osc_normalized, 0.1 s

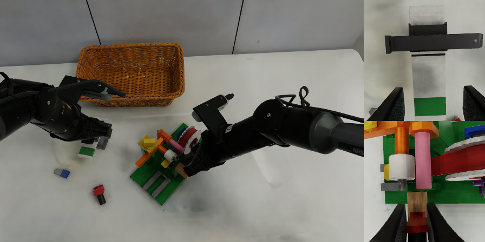R 251 -25 108, 12 59 -80, 64 -66 -39, 15. L 329 206 115, 25 -8 -96, -28 -96 0, 45. Camera -1 15 684, 52 -4 -85, -9 -100 0

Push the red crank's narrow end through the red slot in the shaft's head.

[-0.003, 0.005, -0.013, 0.000, 0.000, 0.000, 1.00, 0.000, 0.000, 0.000, 0.000, 0.000, 0.000, 0.08]
